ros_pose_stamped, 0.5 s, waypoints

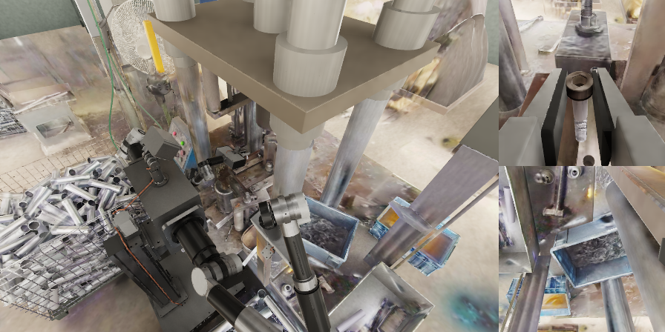R 179 -488 547, 29 1 -96, -1 100 1, 82. L 496 111 306, 94 7 -34, 8 -100 2, 12. Camera -87 -676 1238, 42 54 -73, 79 -61 0
right_pose: {position: {x: 0.1793, y: -0.4883, z: 0.5468}, orientation: {x: -0.005, y: 0.989, z: 0.005, w: 0.145}}
right_gripper: {position: 0.0820}
left_pose: {position: {x: 0.4962, y: 0.1114, z: 0.3057}, orientation: {x: -0.817, y: -0.039, z: -0.575, w: 0.016}}
left_gripper: {position: 0.0119}

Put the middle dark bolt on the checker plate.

right_pose: {position: {x: 0.1794, y: -0.4883, z: 0.5472}, orientation: {x: -0.005, y: 0.989, z: 0.006, w: 0.145}}
left_pose: {position: {x: 0.4717, y: 0.1780, z: 0.3141}, orientation: {x: -0.683, y: -0.105, z: -0.722, w: 0.037}}
left_gripper: {position: 0.0000}
